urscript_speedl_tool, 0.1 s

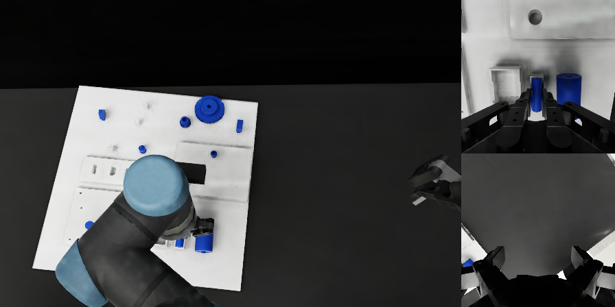R 271 539 117, 2 100 1, 77 -1 -64, 85. L -92 808 156, 0 100 -1, 99 0 -11, 13. Camera 848, 0 93 36, 100 0 0

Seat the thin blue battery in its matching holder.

speedl(in_tool([0.000, 0.000, 0.000, 0.00, 0.00, 0.00]), a=5) # right
rq_move(0) # right
speedl(in_tool([0.000, 0.000, 0.000, 0.00, 0.00, 0.00]), a=5) # left
rq_move(247) # left
